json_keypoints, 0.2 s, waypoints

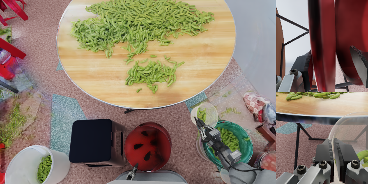R 357 -236 18, 86 45 -24, 46 -89 -1, 8. L 133 80 -356, 87 -46 -16, -18 1 -98, 42. Camera 143 -4 880, 38 7 -92, 2 -100 -6
{"right": {"points": [254.0, -290.8, 47.1, 350.6, -224.1, 18.4, 363.5, -248.7, 18.1]}, "left": {"points": [28.6, 136.0, -336.3, 127.5, 80.6, -386.6, 138.6, 79.9, -325.1]}}

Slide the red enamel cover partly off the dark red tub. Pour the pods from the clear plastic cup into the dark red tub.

{"right": {"points": [250.3, -289.0, 37.8, 348.5, -225.6, 8.7, 357.8, -243.3, 8.2]}, "left": {"points": [29.6, 132.3, -330.5, 131.4, 76.8, -369.2, 138.4, 77.1, -324.0]}}
